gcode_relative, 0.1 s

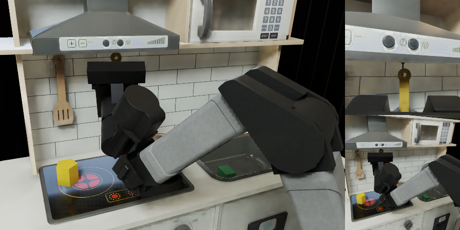R 521 160 166, 88 -24 40, -27 -96 1, 13. Camera -120 346 378, 83 -41 -38, -43 -90 5

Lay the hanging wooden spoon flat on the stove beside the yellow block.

G91 G1 X-1.1 Y0.8 Z-0.3 A0.2 B0.4 C0.1 S0.0
